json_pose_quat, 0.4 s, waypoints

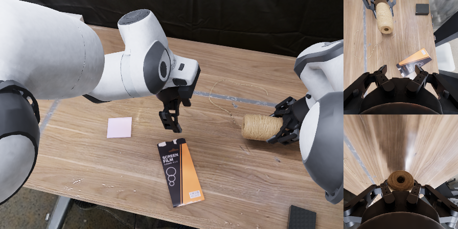R 568 -244 90, -3 54 -84, -100 -6 -1, 62. L 515 13 165, -4 -34 -94, -99 12 -1, 85. Camera 19 -47 879, 57 10 -82, 18 -98 0
{"right": {"position": [0.568, -0.244, 0.090], "rotation": [0.197, -0.697, 0.658, 0.204], "gripper": 0.062}, "left": {"position": [0.515, 0.013, 0.165], "rotation": [0.127, 0.653, -0.738, 0.116], "gripper": 0.085}}

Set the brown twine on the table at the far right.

{"right": {"position": [0.601, -0.332, 0.081], "rotation": [0.169, -0.768, 0.574, 0.229], "gripper": 0.022}, "left": {"position": [0.475, 0.137, 0.162], "rotation": [0.157, 0.670, -0.709, 0.154]}}
